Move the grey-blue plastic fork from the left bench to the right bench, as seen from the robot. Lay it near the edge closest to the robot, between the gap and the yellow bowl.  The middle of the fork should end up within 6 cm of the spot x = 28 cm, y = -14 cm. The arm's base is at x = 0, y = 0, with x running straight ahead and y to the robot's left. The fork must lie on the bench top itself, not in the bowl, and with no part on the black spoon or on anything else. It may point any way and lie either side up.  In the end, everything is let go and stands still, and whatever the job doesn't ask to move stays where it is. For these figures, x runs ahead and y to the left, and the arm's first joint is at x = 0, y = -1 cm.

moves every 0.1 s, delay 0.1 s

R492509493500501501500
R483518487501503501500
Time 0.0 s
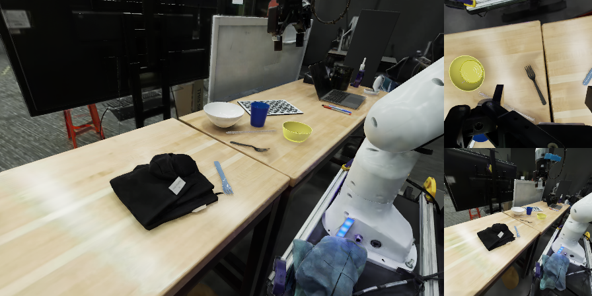C531 R551527427518598490421508439089e617464343

R474527480502505502500
R469532475502507502500
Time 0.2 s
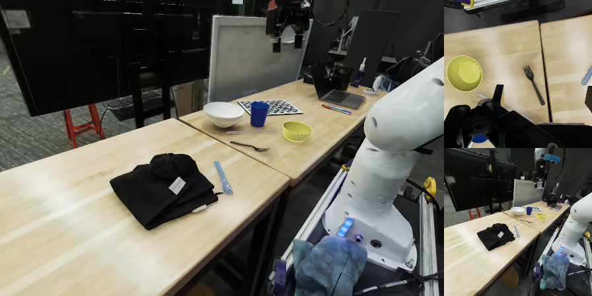C531 R549529426517598490421508440089e616464343

R470532474503507502500
R471533474503508503500
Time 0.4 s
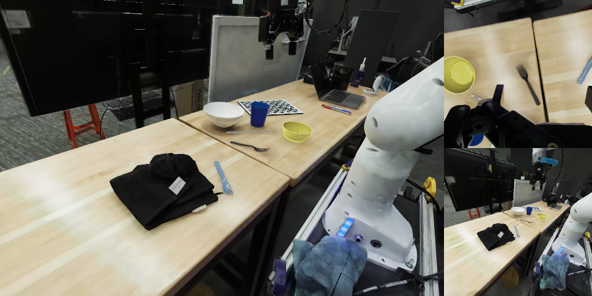C531 R544533423517598490419508442089e616464342

R471533474503510504500
R473531475503510504500
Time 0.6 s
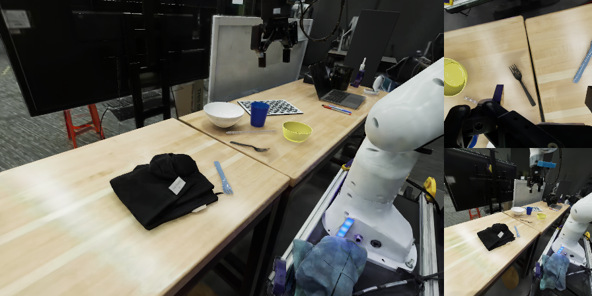C531 R540538419516598491417508445089e616464342

R473532475504510505500
R473533475504511505500
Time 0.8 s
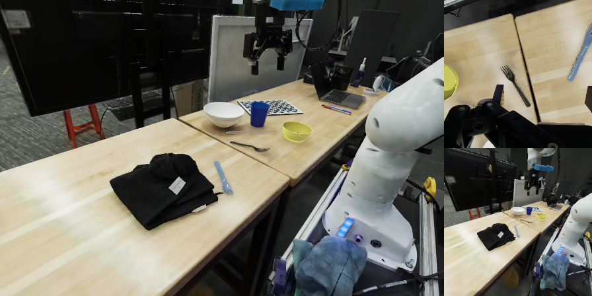C531 R536543416514599491415507448089e615464342

R475532475504511505500
R476533475504511505500
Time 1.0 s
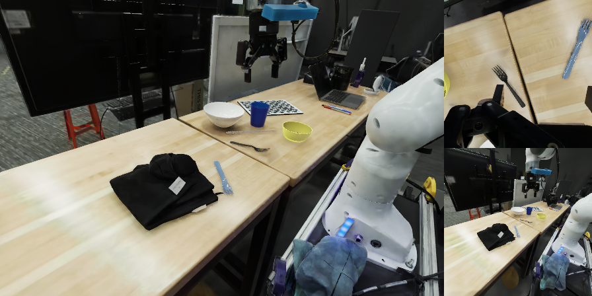C531 R531548413511599492412506452089e615464341

R476534475504511505500
R477533476504511504500
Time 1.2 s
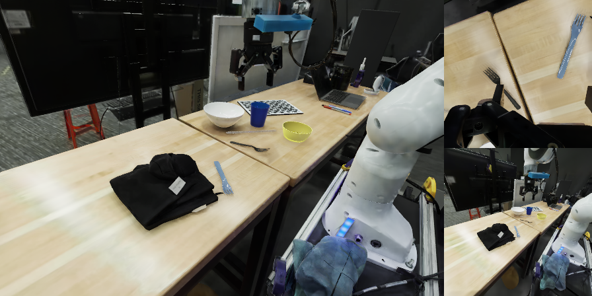C531 R527552410509599494410506457089e615464341

R477535477504511504500
R476537478503511504500
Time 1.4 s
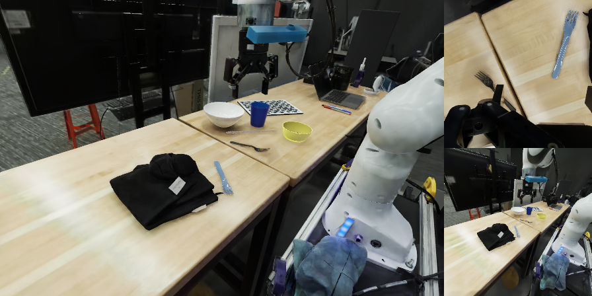C531 R524557407507600495408505461089e614464340

R477537479503510504500
R478539480502510504500
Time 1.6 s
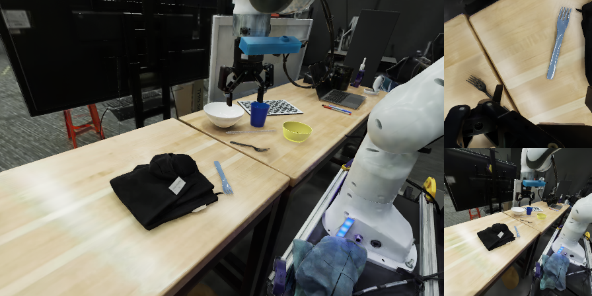C531 R520562404505600497406504466089e613464340

R479541481502509503500
R481540482502509503500
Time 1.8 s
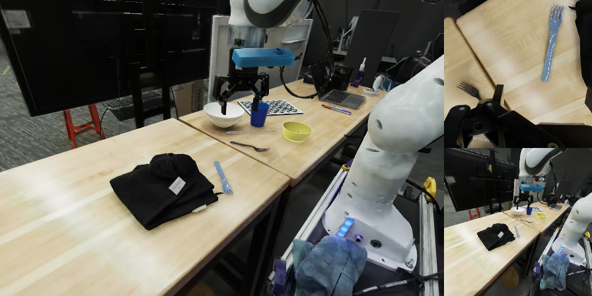C531 R517568402503600498405503469089e612463341

R483543483501508503500
R484544484501507502500
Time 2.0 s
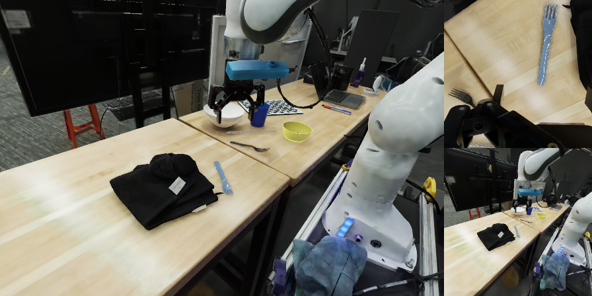C531 R514574400502600499404502473089e609462343

R486542486500506502500
R490531489500504501500
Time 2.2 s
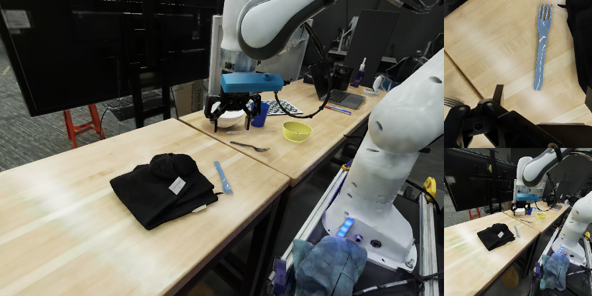C531 R512580398501600500403501475089e606461345

R492527491500503501500
R494523493
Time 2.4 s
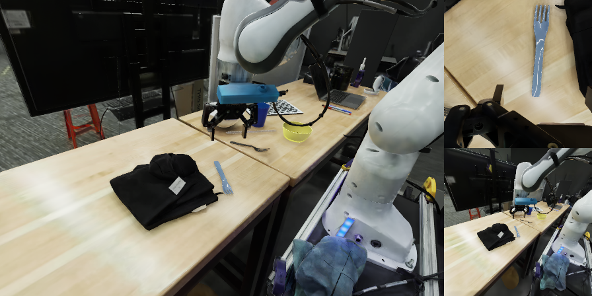C531 R511585397501600500403501477089e603461347

R495521494
R497520494
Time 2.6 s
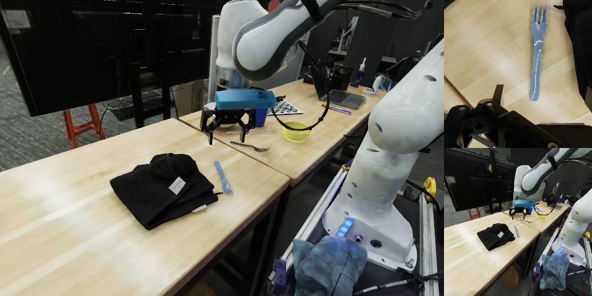C531 R510588396501600500403501477089e600460349

R497517495
R498514497
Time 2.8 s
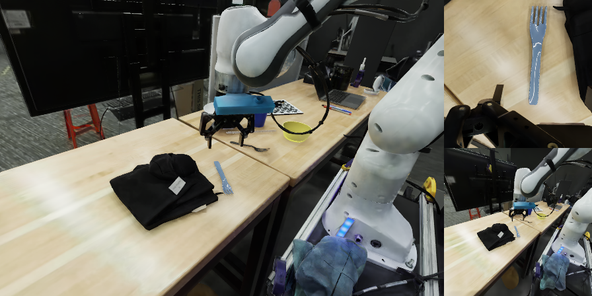C531 R510591396500600500403500477089e598460350

R499512498
R500511499
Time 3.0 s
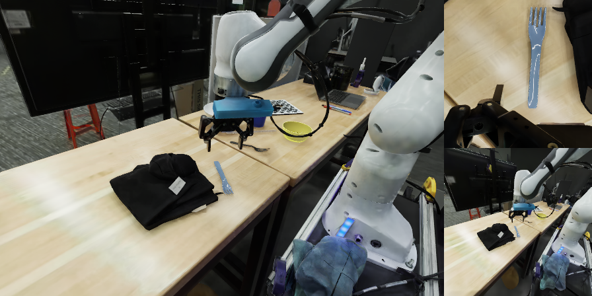C531 R509593395500600500403500477089e597460351

R500511499
R501510499
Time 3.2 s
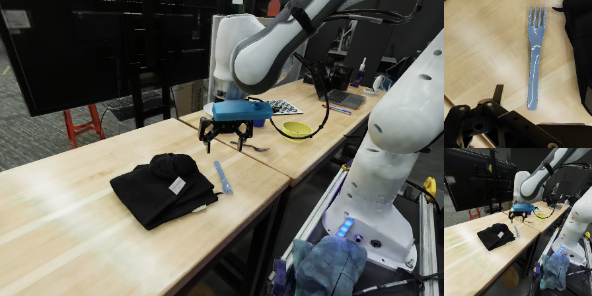C531 R509594395500600499403500477089e596460352

R501507499
R501505500
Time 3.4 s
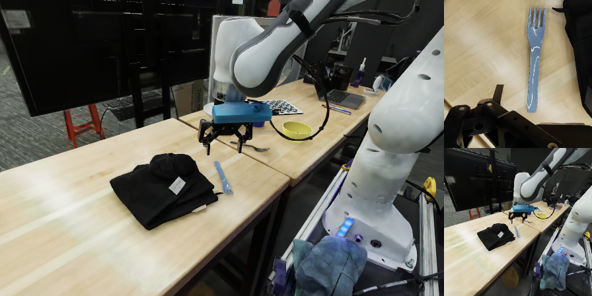C531 R509596395500600499403500477089e595460353

R501502501
R501501501
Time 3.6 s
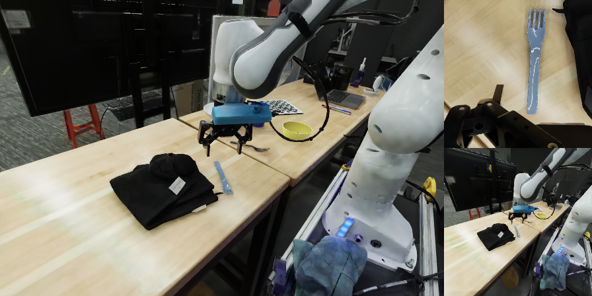C531 R509596394500600499403500477089e594460354

R502501501
R502501501
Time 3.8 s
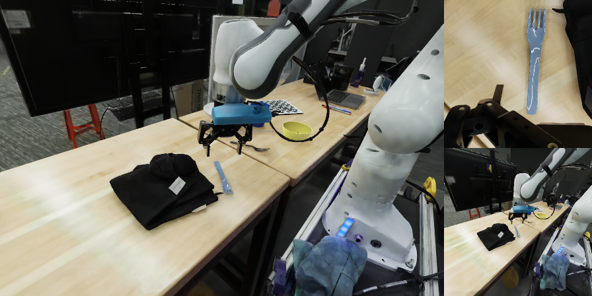C531 R509596394500600499403500478089e594460354

R502501501
R502500502
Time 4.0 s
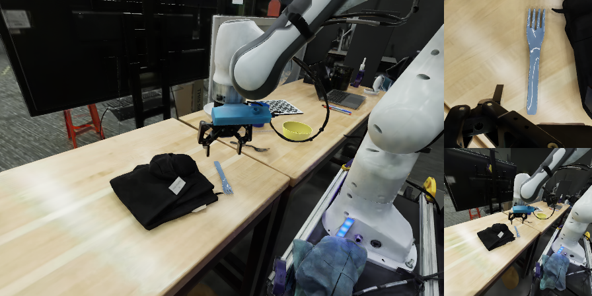C531 R509597394500600499402500478089e594460353

R502500502
hold
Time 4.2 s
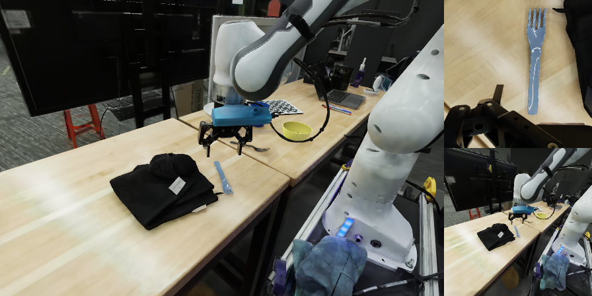C531 R509597394500600500402500478089e594460353

hold
hold
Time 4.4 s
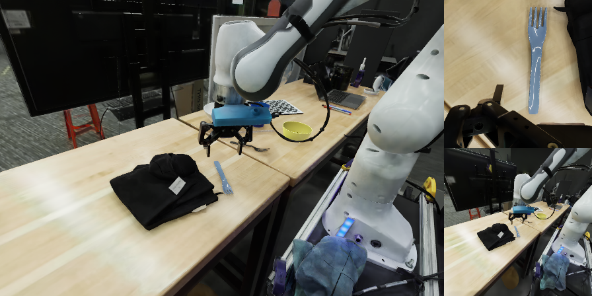C531 R509597395500600500402500479089e594460353

hold
hold
R502508495500500500476
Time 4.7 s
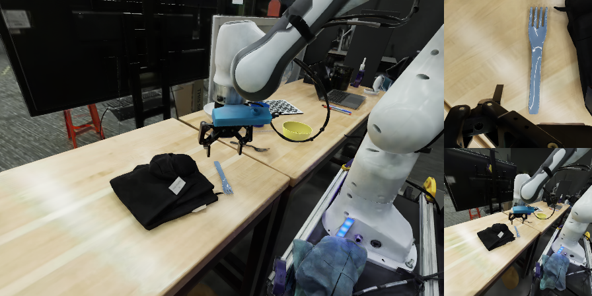C531 R509597395500600500402500479089e594460353

R503517490500499500476
R504529489499499500480
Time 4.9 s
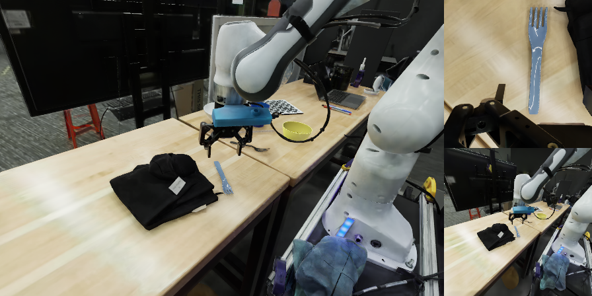C531 R509597394500600501402500478080e594460353

R503538490499499500491
R501539493
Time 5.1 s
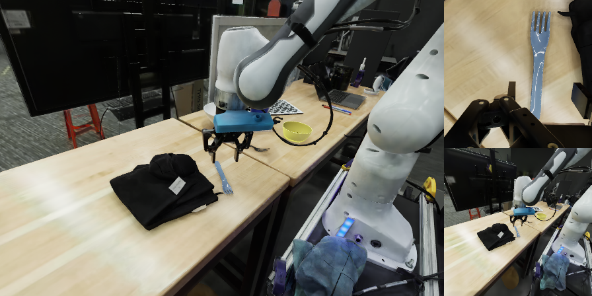C531 R510601393499600501402500478065e593460354

R499538495
R497531497
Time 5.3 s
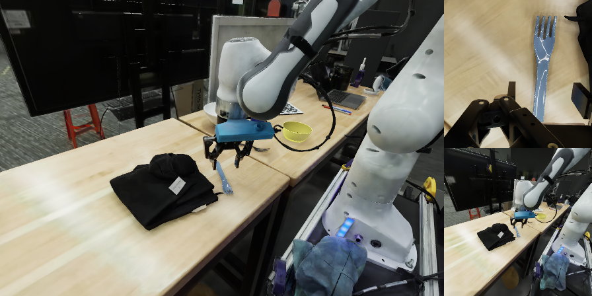C531 R511606392499600502403500477065e589460357

R496526498
R496518498
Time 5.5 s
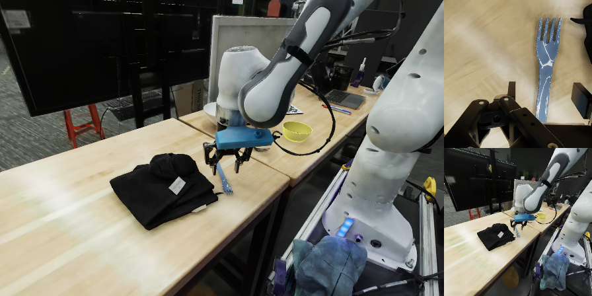C531 R511610392499600502403500477065e586460360

R496513498
R495508499
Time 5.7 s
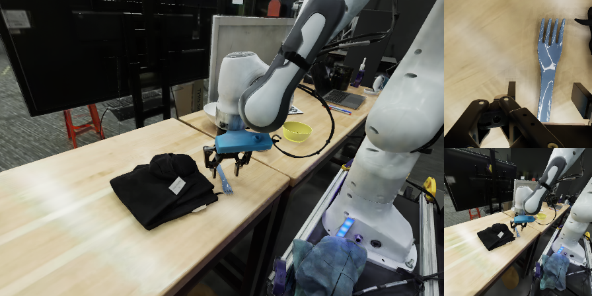C531 R511612392500600501403500477065e583461362

R495505499
R495503500499500500460
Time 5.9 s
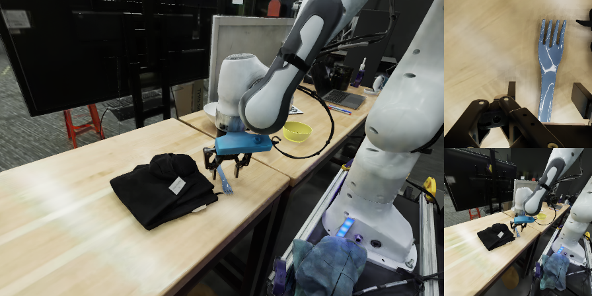C531 R511613392500600501403500477065e583461363

R495502500499500500460
R496503500499500499460
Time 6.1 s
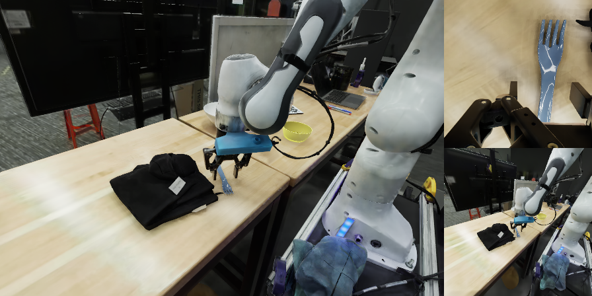C531 R511613392499600501403500477057e582461363

R496503500498500499460
R496503499498500499460
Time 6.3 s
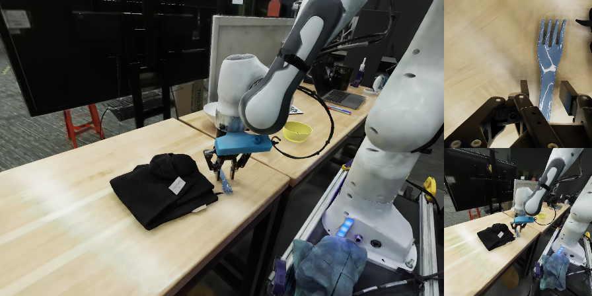C531 R511613392499600501403500477035e582461363

R497502499498500499470
R498501499499500499480
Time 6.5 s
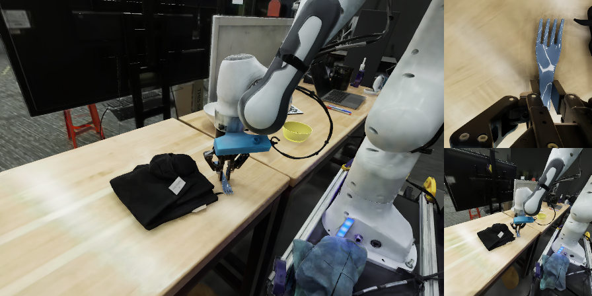C531 R511614392499600501403500477017e582461364

R500501499499500499485
R502501499499500499485
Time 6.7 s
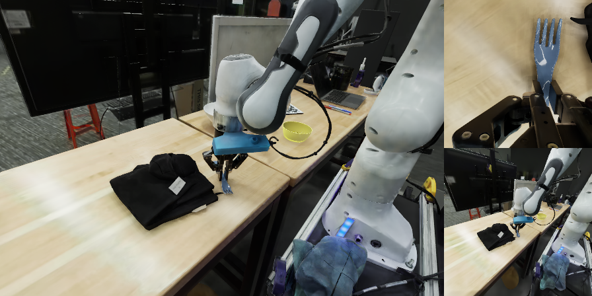C531 R510614392499600500403499477015e581461365

R502501499499500499485
R502501499
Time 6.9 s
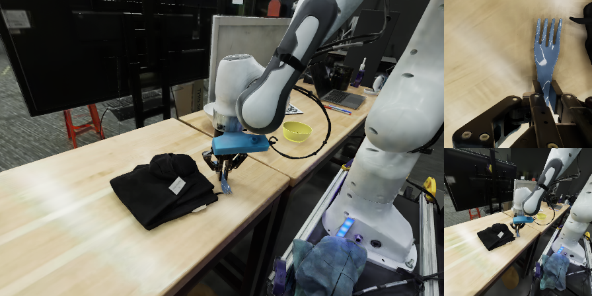C531 R510614392499600500403499477015e581461365

R503501499
R503501499
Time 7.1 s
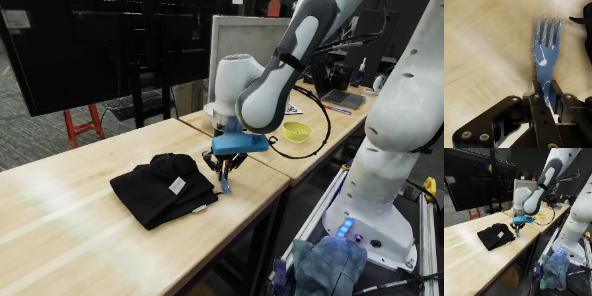C531 R510614392500600500403500477015e581461365

R503501499
R503495499
R503489499
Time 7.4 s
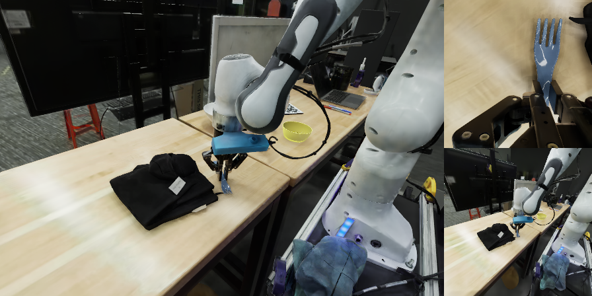C531 R510614392500600500403500478015e581461365

R504475500
R504462502
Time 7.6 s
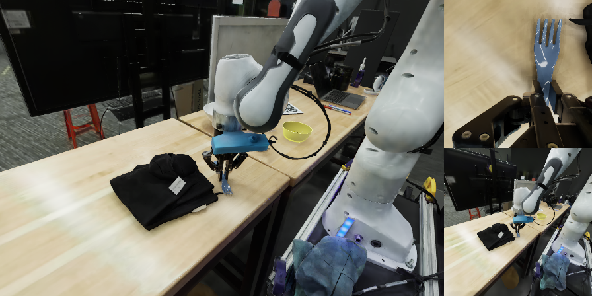C531 R510614391501600498402501478014e581461364

R506453506503498502490
R508448510504498503490
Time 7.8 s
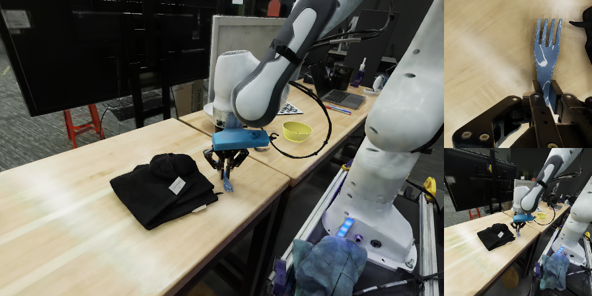C531 R511611391503600496402502479014e584461362

R507458508504498503490
R506470506504499503490
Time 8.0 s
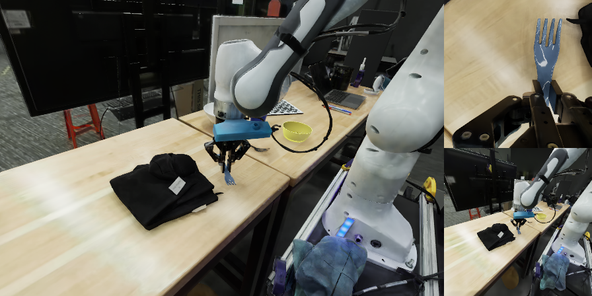C531 R512605392503600497402502478014e589460358

R504482503503499503490
R504490501502499503490
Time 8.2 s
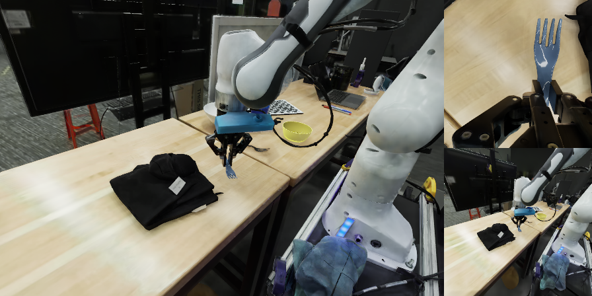C531 R512601393502600498402502478014e592460355

R503493500502499503490
R503493501502499503490
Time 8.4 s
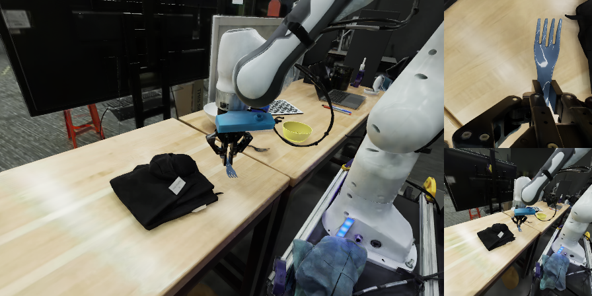C531 R512601393502600498402502478014e593460354

R502493501502499502490
R501494501502499502490
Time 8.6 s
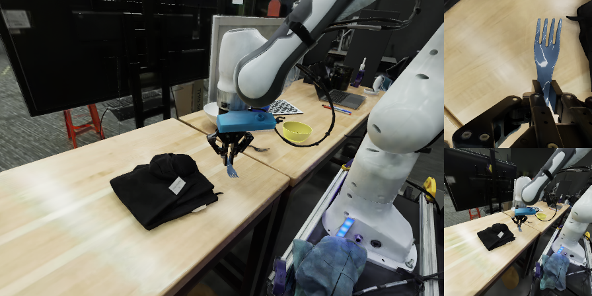C531 R513600393502600498402501478014e594460354

R500496501
hold
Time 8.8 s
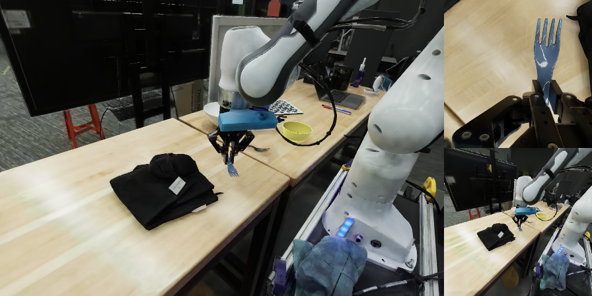C531 R513599393501600499403501477014e595460352

hold
R499502501
